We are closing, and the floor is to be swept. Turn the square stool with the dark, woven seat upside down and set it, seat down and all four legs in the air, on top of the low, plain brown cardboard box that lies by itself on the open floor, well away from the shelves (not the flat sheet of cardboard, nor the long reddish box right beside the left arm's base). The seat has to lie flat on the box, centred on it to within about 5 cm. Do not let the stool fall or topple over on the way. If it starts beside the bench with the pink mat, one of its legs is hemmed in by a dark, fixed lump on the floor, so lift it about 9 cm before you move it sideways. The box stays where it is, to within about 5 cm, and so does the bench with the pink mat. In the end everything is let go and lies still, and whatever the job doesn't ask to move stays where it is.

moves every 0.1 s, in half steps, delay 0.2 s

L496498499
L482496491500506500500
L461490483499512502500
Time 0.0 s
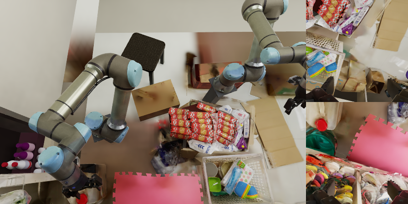C571 R431732225519588456594497535087 L680736319516590459594499535088

L439484474499522502500
L417478470501526502500
L395474466501534502500
L376470469503538505500
L360468475503544505500
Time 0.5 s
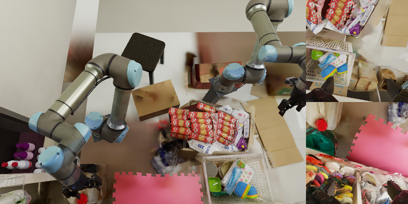C571 R431732225519588456594497535087 L668733314509590458598500522088

L346464485503548505500
L333462496503552505500
L324460512503556505500
L319458530505558504500
L317456550505560504500
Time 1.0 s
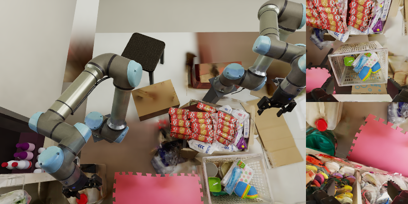C571 R431732225519588456594497535087 L634725311490591460599504485088

L320454569505562504500
L327454590505564504500
L338452608506564502500
L353454622508564502500
L370454636508564502500
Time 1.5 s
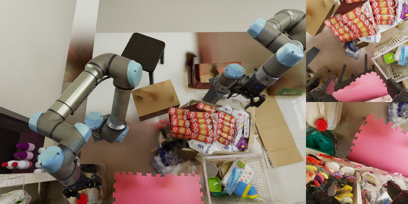C571 R431732225519588456594497535087 L594715325471592474580508440088

L388456645508564502500
L407456650506562500500
L428458652506558500500
L445460649506556500500
L463464643506554500500
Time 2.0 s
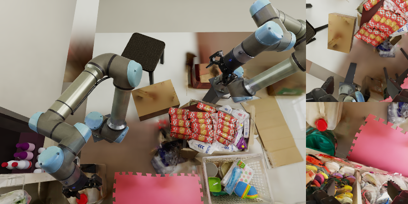C571 R431732225519588456594497535087 L567705357462592496541513410088

L478466635505552497500
L490468624505548497500
L500472610505542497500
L506476595504536499500
L511480580502530499500
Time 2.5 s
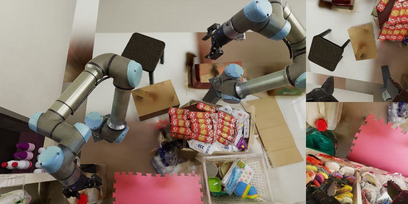C571 R431732225519588456594497535087 L560697388466593516502517402088

L511482563502524499500
L510486544501518498500
L504492528500512500500
L501496513
hold
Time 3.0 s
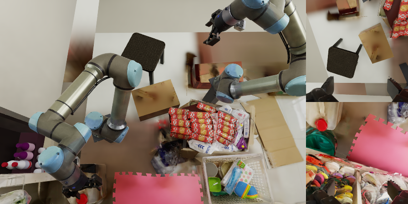C571 R431732225519588456594497535087 L562693404471593524481519404088

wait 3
L496502501
L486506506495506496500
L469514514489512495500
L450522523482520491500
L435532531478526490500
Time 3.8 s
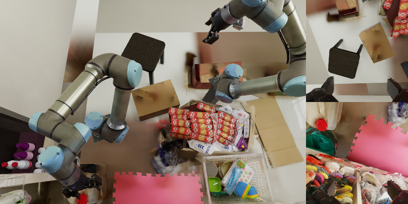C571 R431732225519588456594497535087 L561693405473593523478518404088

L421540542471534485500
L412550554468542482500
L402560566462548481500
L397572579460554478500
L393584592455560475500
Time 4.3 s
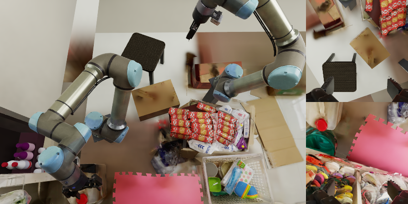C571 R431732225519588456594497535087 L544702414487599508455501411088

L393596605454566470500
L396608618451572469500
L403620630452576465500
L412632641448580462500
L422644650447582458500
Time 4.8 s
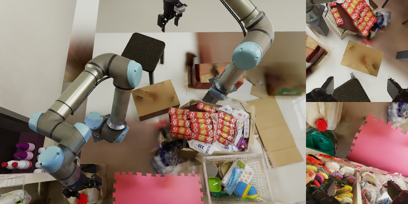C571 R431732225519588456594497535087 L520723437504596474416489447088

L435654656446584457500
L448664662447584454500
L464674662445584451500
L479682662442582448500
L495686657440580448500
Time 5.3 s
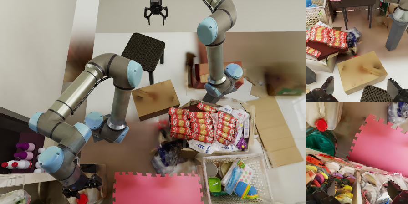C571 R431732225519588456594497535087 L504757472502575434401513511088

L507690650440576448500
L520692641439572450500
L532692630439566450500
L542688616441562452500
L548682601442556454500
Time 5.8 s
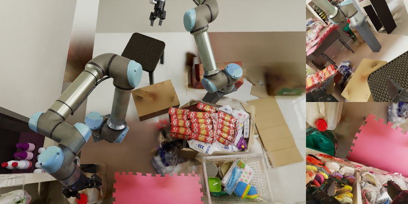C571 R431732225519588456594497535087 L505800507477540412437563545088

L552672588443550459500
L552660573444544463500
L552646558449540467500
L548630545454534472500
L542610535461528476500
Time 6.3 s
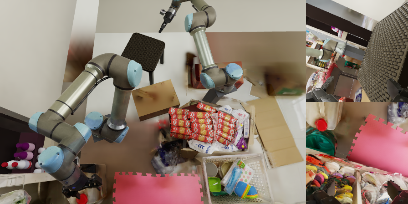C571 R431732225519588456594497535087 L516839528449513415481595526088

L535590524468522482500
L527566516477516487500
L516542509485508494500
L508520502495504496500
L502506501
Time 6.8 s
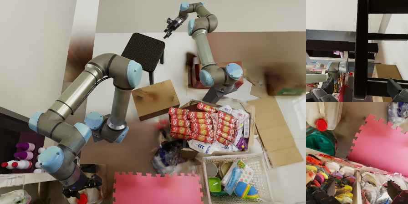C571 R431732225519588456594497535087 L524860535434500425499600501088

hold
L499496502
hold
hold
hold
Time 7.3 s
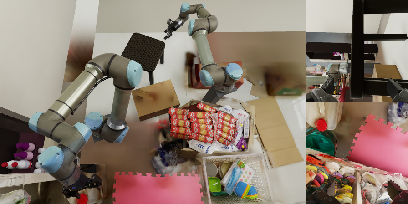C571 R431732225519588456594497535087 L524862535433500425500600500088

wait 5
L492498491
L484496483
L477496477
L476496476
L476498474
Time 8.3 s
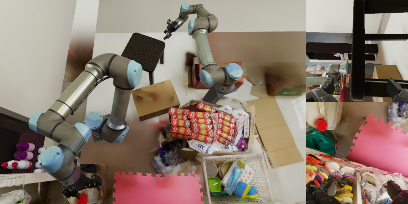C571 R431732225519588456594497535087 L523861533433500425500600500088

L481498480
L481498480498500499500
L481496480
L476496474
L478496475
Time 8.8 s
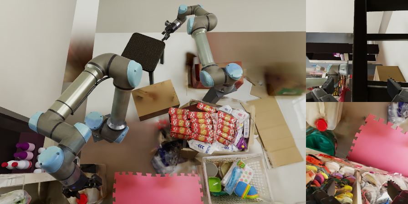C571 R431732225519588456594497535087 L518860529433500426500600500088

L476496474
L481496478
L481498480
L483500481
L481502478
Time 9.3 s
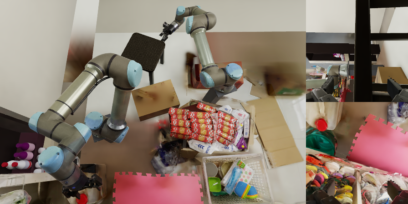C571 R431732225519588456594497535087 L513859524433500426500600499088

L485502481
L485502481
L486500484
L489500487
L491500489
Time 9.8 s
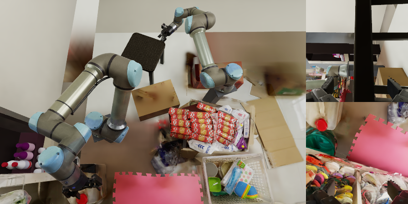C571 R431732225519588456594497535087 L510859520433500426500600499088

L491502489
L489502487
L491502489
L493500490
L494500492
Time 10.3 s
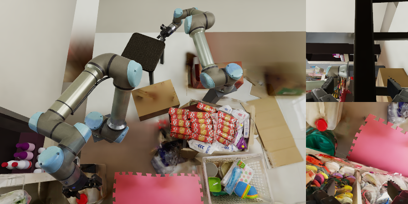C571 R431732225519588456594497535087 L508859517433500426500600499088

L494500492
L494502492
L494502492
L494502492
L493500494
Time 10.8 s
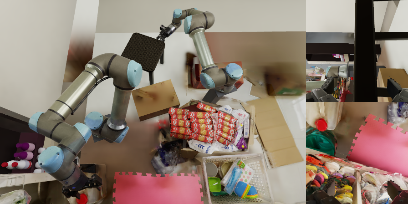C571 R431732225519588456594497535087 L506859516433500426501600499088

L496500493
L495500495
L496502493
L495502495
L496502493
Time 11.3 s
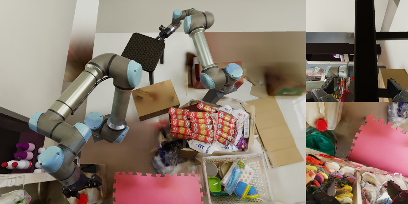C571 R431732225519588456594497535087 L506859515433500426501600499088

L495500495
L496500493
L495500495
L495500495
L497502497
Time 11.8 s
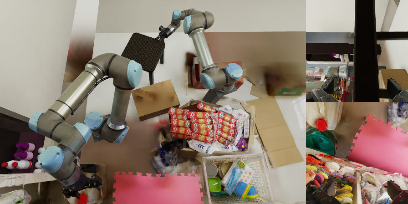C571 R431732225519588456594497535087 L505859514433500426501600499088

hold
hold
hold
L501502498498500499460
L501502498498500499460
L501502498498500499460
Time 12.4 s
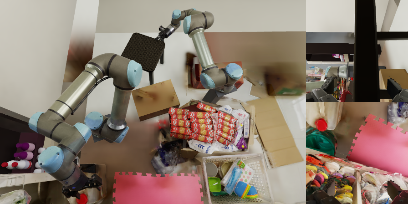C571 R431732225519588456594497535087 L504859514433500426501600499088

L501504498500500500460
L501502498500500500460
L501502498500500500460
L500500500500500500465
L500500500500500500468
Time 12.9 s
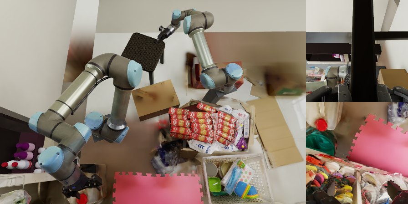C571 R431732225519588456594497535087 L504859514433500426501600499034

L500500500500500500468
L500500500500500500468
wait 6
L500496500495500503490
L500494500490500507490
L500484500489500509490
L500476500491500508490
